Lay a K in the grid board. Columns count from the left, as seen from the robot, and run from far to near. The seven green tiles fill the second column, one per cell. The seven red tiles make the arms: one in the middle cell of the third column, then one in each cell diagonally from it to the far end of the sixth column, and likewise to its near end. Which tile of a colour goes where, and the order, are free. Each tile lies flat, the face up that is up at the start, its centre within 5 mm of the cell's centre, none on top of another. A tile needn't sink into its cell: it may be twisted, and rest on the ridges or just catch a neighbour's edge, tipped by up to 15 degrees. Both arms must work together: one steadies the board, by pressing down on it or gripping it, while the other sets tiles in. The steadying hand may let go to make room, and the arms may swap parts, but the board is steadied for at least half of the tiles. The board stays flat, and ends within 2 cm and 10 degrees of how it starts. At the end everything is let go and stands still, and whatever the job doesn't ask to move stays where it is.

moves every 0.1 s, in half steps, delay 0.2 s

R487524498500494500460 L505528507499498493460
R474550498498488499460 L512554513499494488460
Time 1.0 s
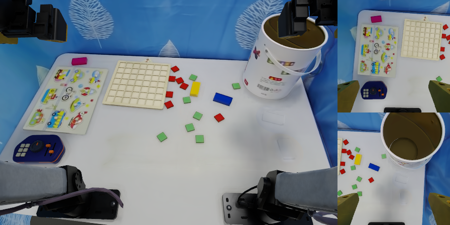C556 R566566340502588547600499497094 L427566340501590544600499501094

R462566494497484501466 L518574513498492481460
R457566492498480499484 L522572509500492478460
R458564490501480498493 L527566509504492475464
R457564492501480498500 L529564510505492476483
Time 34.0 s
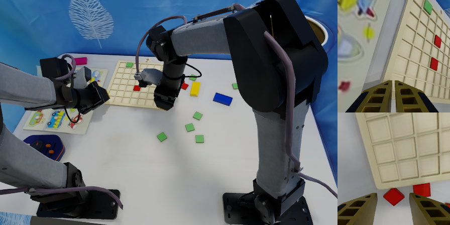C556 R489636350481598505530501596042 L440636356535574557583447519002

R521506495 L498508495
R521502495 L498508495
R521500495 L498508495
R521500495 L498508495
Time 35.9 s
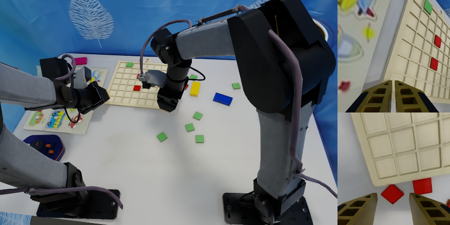C556 R491637350481598507532500595042 L440636356535574557583447519002

R502514496 L498508495
R501512498 L498508495
R501512498 L498508495
R501512498 L498508495
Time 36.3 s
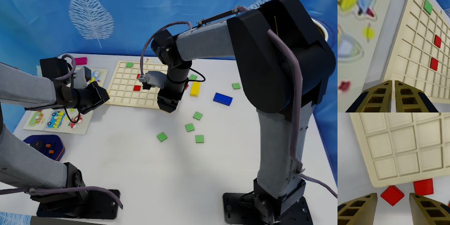C556 R491638350481598507532500595042 L440636356535574557583447519002

R501512498 L498508495
R501512498 L498508495
R501510498 L498508495
R501510498 L498508495
R501510498 L498508495
R501506498 L498508495
L498508495
L498508495
L498508495
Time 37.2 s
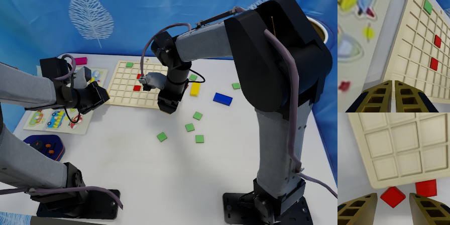C556 R492639350481598506532501595042 L440636356535574557583447519002

R500500500500500500484 L498508495
R500500500500500500484 L500506496
R499476502507500504492 L500508496
R496452503512500506495 L498508495
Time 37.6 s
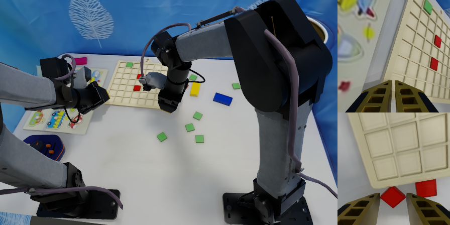C556 R492639350481598506532500595032 L440636356535574557583447519002

R492430512519500512495 L498508495
R485408521524500514495 L498508495
R471428517517514511505 L498508495
R461456511509530505500 L498508495
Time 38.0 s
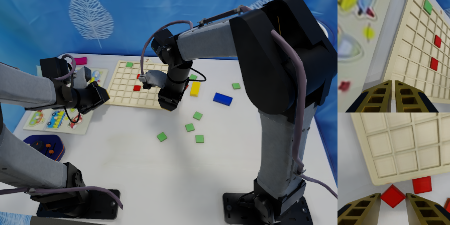C556 R491634351479597511532497595032 L440636356535574557583447519002

R451474509502542501500 L498508495
R444484505497548501500 L498508495
R451498504496550500500 L498508495
R456502503495550497500 L498508495
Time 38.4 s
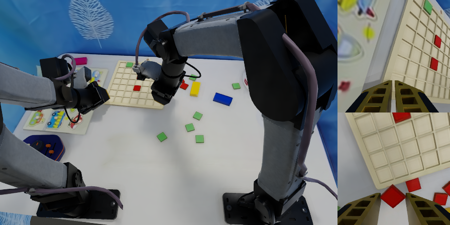C556 R485630352480597515547496588032 L440636356535574557583447519002

R458500503494548499500 L498508495
R457498505497546501500 L498508495
R468494506499534502500 L498508495
R473494504499530502500 L498508495
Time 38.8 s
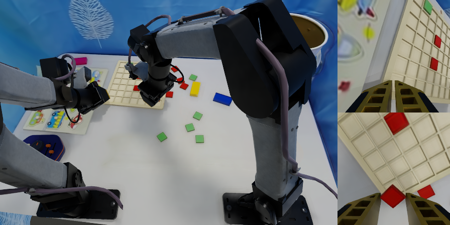C556 R480633352486598515566498575032 L440636356535574557583447519002

R473494504499526502500 L498508495
R473498504501522503500 L498508495
R477500502502518501500 L498508495
R481502502502512501500 L498508495
